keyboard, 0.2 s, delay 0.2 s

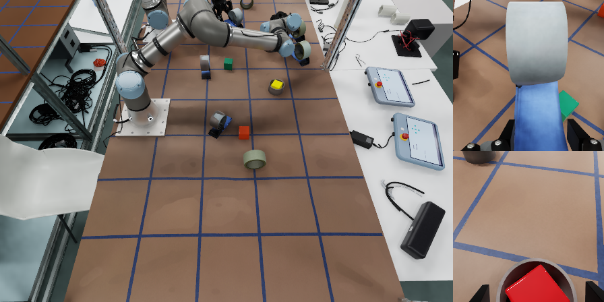R 272 925 1345, -18 75 64, 96 1 27, 88. L -2 782 1296, 40 72 -56, -78 -4 -62, 54. Camera 989, -1 86 50, 100 1 0

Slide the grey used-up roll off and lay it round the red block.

R> r1 L> x40
